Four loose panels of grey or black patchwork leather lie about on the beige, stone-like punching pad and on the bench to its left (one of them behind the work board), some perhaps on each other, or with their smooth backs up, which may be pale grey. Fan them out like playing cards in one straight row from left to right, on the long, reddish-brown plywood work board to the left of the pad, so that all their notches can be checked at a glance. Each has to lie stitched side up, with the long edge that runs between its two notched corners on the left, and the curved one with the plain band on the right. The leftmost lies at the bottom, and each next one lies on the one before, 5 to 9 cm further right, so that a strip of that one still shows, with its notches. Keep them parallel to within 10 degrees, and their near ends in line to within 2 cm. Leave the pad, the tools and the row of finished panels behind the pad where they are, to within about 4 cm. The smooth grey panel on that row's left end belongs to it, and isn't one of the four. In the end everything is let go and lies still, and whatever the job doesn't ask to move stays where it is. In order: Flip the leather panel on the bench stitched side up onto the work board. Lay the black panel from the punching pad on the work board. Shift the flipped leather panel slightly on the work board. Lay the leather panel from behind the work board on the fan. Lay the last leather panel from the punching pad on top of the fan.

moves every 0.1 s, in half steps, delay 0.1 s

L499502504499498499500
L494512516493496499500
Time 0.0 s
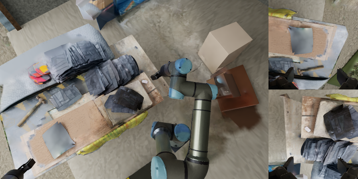C565 R533735391473588539420502440087 L355735255471587539422502438088

L486524533486492498500
L480538552479488497500
L476552568471482496500
L474566582466478499500
L476578595460478502500
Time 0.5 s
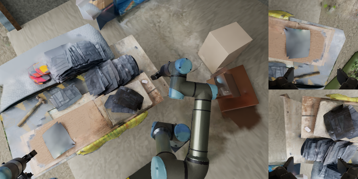C565 R533735391473588539420502440087 L351743264470593523427494432088

L478588604458476508500
L484600613455478513500
L489610619456478519500
L497618622456482525500
L504626623456484530500
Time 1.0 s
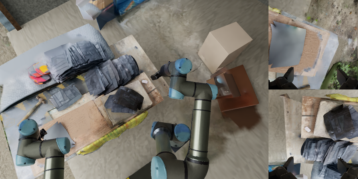C565 R533735391473588539420502440087 L347765289461591486442464427088

L514632621458490535500
L518634617462494539500
L526636611466498540500
L530634601471502541500
L535630589475506537500
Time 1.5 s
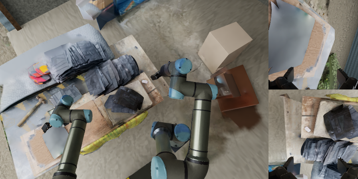C565 R533735391473588539420502440087 L350794315440568459462430440088

L533620576480510533500
L533608565484510529500
L529590551487510526500
L524568536491508519500
L514542521495506512500
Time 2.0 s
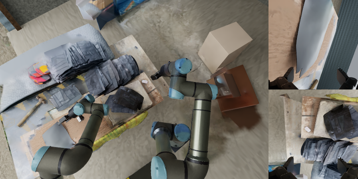C565 R533735391473588539420502440087 L358818330423545455477415453088

L505520510
L500506503
hold
hold
hold
L500502500500500500460
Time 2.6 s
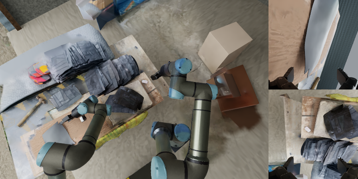C565 R533735391473588539420502440087 L359822332421542456479413454088

L500504500500500500460
L500506500500500500460
L499506499500500500460
L499506499500500500466
L497506497500500500476
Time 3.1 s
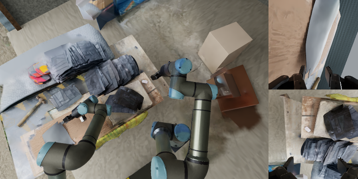C565 R533735391473588539420502440087 L359823332421542456479414454038

L497506497500500500491
L497506497
L497506497
L497506497
L497506497
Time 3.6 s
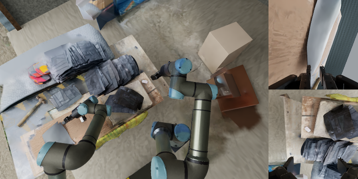C565 R533735391473588539420502440087 L358824332421542456479414454021

L497506497
L497506497
L497506497
L497506497
L497506497
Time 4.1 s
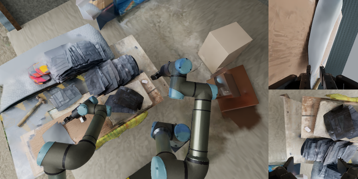C565 R533735391473588539420502440087 L358825331421542456479414454021

L497506497
L497506497
L497506497
L497506497
L497506497
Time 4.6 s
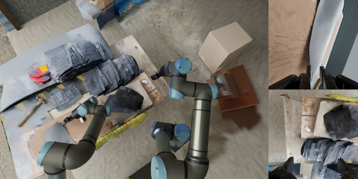C565 R533735391473588539420502440087 L358826331421542456479414454021

L497506497
L497506497
L497506497
L497506497499502499500
L497506497
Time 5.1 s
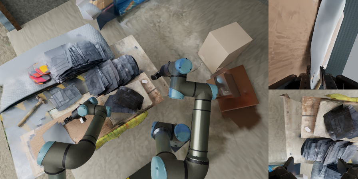C565 R533735391473588539420502440087 L357827331421542456479414454021

L497506497
L497504497
L497504497
L497506497
L496506499
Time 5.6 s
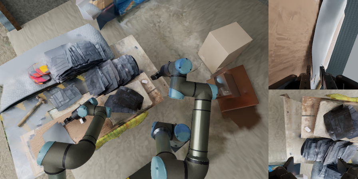C565 R533735391473588539420502440087 L357829330420543457479414454021

L497506497
L497504497
L499506499
L499506499
L497506497
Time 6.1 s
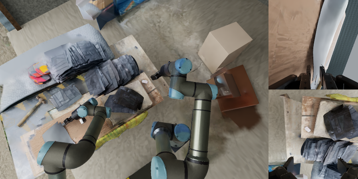C565 R533735391473588539420502440087 L356830330420542457479414454021

L497506497
L497504497
L499506499
L499504499
L499506499
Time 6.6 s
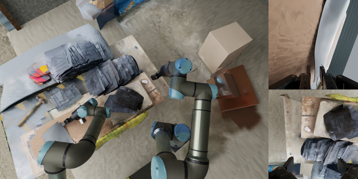C565 R533735391473588539420502440087 L356831330420542457479414454021

L499504499
L499506499
L499504499
L499506499
L499506499
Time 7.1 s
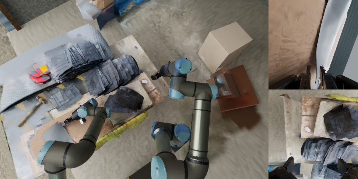C565 R533735391473588539420502440087 L356832330420543457479414454021

L499506499
L499504499
L499504499
L499506499
L500500500
hold
L500498500
hold
L496498496
L490498493
L485498492
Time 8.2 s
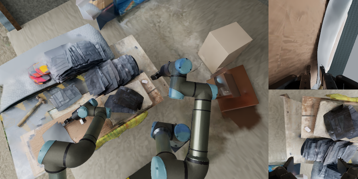C565 R533735391473588539420502440087 L356832330420542457479414455021

L485498492
L488498492
L490498493
L490498493
L490498493
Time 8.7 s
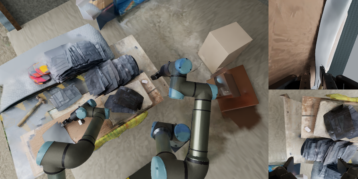C565 R533735391473588539420502440087 L353832329420542457479414455021

L490500493
L491500495
L500500500
L500500500
L504496501
